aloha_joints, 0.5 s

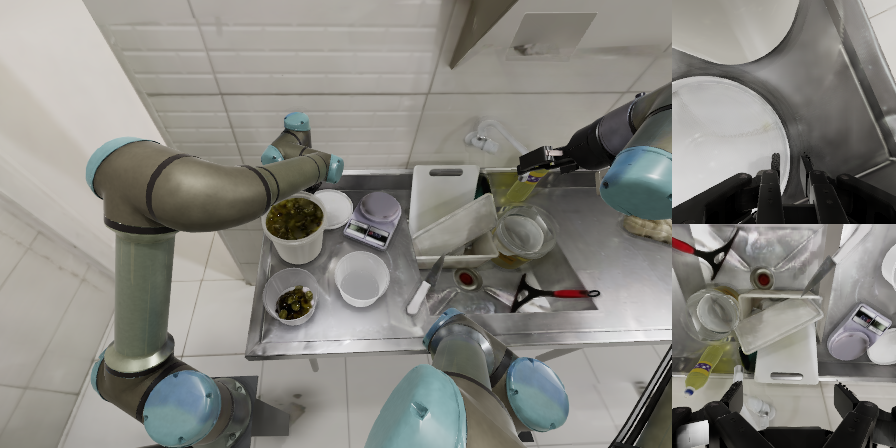R joints 44 -127 110 -96 -70 -42, 378 -392 428, 50 -1 -86, -1 100 -2, 88. L joints 63 -53 83 -120 -90 0, 679 138 43, -1 0 -100, 44 90 0, 22. Camera -50 52 828, 60 -2 -80, -3 -100 0
[1.107, -0.925, 1.442, -2.091, -1.578, 0.006, 0.26, 0.771, -2.225, 1.928, -1.684, -1.213, -0.728, 1.00]

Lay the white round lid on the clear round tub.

[1.105, -0.899, 1.459, -2.135, -1.579, 0.004, 0.25, 0.771, -2.225, 1.928, -1.684, -1.213, -0.728, 1.00]
